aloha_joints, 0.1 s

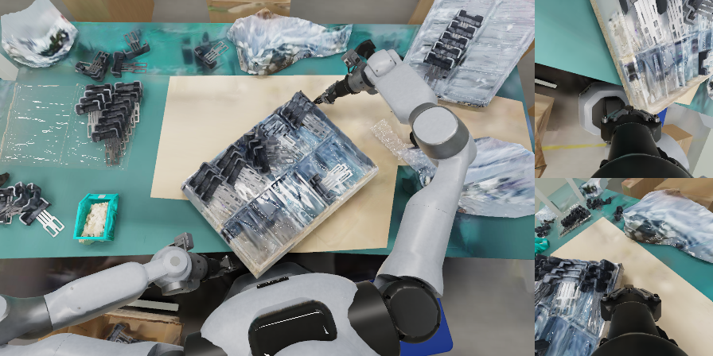R joints -153 -52 76 41 93 -22 -56, 650 -317 49, 25 51 -82, 60 -75 -28, 0. L joints 147 26 -73 -135 -148 10 -34, 186 84 42, -8 -45 -89, 8 -89 45, 0. Camera 107 11 1148, 28 -8 -96, -28 -96 0
[2.565, 0.459, -1.274, -2.349, -2.589, 0.177, -0.597, 0.00, -2.668, -0.902, 1.322, 0.721, 1.624, -0.387, -0.979, 0.00]

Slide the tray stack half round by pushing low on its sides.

[2.524, 0.353, -1.255, -2.298, -2.430, 0.319, -0.483, 0.01, -2.604, -0.737, 1.327, 0.960, 1.667, -0.399, -0.828, 0.00]
